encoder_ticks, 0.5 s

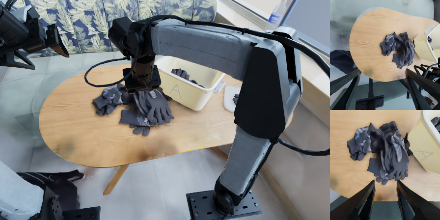R joints 39 101 90 -60 13 28, 337 -10 173, 40 2 -92, 14 -99 4, 48. L joints 9 94 107 -82 17 -3, 351 239 282, 39 -23 -89, 11 -95 29, 97. Camera -92 5 544, 66 -16 -74, -15 -99 8
2489,3196,3074,1368,2200,2364,48,2156,3117,3264,1120,2238,2009,97

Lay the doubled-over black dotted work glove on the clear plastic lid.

2589,3299,3062,1457,2299,2587,49,2156,3117,3264,1120,2238,2009,98
